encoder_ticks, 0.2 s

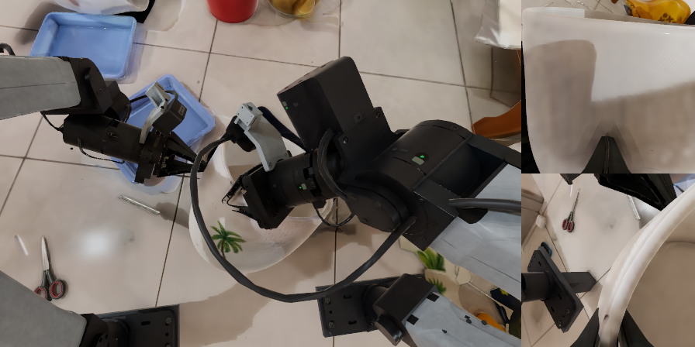R joints 32 71 47 -36 -38 12, 188 11 273, 1 73 -69, 52 -59 -62, 10. L joints -2 118 70 -73 64 89, 268 67 210, -27 -89 -37, -84 3 54, 0. Camera 115 -1 621, 30 -9 -95, -11 -99 6
2411,2859,2586,1638,1620,2183,10,2020,3396,2840,1218,2777,3064,0

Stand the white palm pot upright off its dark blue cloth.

2412,2853,2597,1644,1608,2175,0,2018,3396,2837,1225,2777,3057,0
